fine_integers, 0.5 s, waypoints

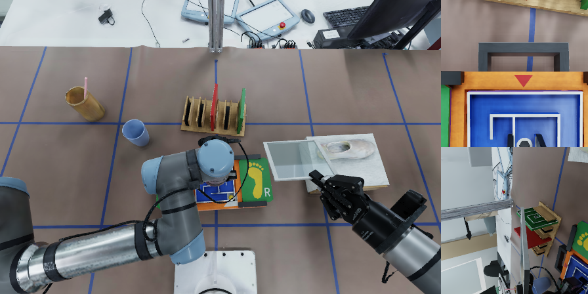R 298 -229 337, 75 53 -39, -45 -2 -89, 6. L 348 0 81, 6 2 -100, 5 -100 -2, 29. Camera 191 -3 820, 35 -2 -94, -2 -100 2
29755,-22922,33667,-16468,11283,-4603,596,34784,44,8123,-31204,-800,-923,2907

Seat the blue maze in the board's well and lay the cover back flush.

29751,-22905,33664,-16394,11315,-4771,15,34688,149,7501,-31204,-796,-475,43
